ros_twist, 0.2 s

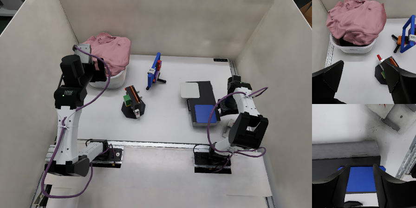R 253 -359 116, 1 -22 -97, -100 -5 0, 48. L 298 313 390, 94 2 -35, 2 -100 -1, 85. Camera -200 26 988, 49 0 -87, 4 -100 2

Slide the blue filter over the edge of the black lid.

right_twist: {linear: {x: -0.008, y: 0.004, z: -0.028}, angular: {x: 0.00, y: 0.00, z: 0.00}}
right_gripper: {position: 0.047}
left_twist: {linear: {x: 0.000, y: 0.000, z: 0.000}, angular: {x: 0.00, y: 0.00, z: 0.00}}
left_gripper: {position: 0.085}
